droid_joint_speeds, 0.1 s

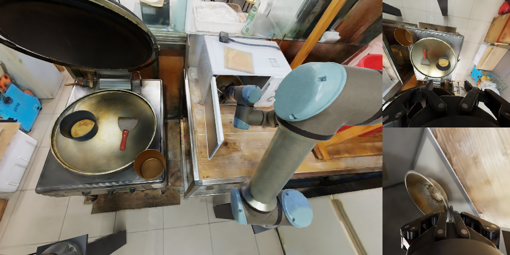R joints 75 -64 127 -196 -80 -62, 641 -398 81, 68 0 -73, -57 62 -53, 10. L joints 72 -126 112 -104 -83 -16, 380 457 419, 47 -2 -88, 1 100 -2, 88. Camera 76 6 763, 46 -21 -87, -22 -97 11

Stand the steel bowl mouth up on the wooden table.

[0.17, -0.16, 0.16, -0.43, -0.40, -0.04, 1.00, 0.00, 0.00, 0.00, 0.00, 0.00, 0.00, 0.00]
